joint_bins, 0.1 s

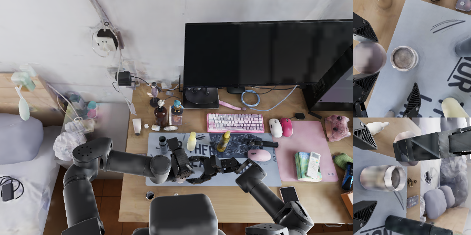R joints -15 -42 44 -86 -21 -10 56, 356 -36 59, -3 92 -40, 100 4 0, 86. L joints -77 25 -101 -120 161 -27 82, 308 -12 120, 0 0 -100, 34 -94 0, 54. Camera 38 7 1233, 46 0 -89, 1 -100 0

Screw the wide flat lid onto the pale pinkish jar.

127 133 130 131 131 129 126 205 128 128 128 128 128 128 128 93
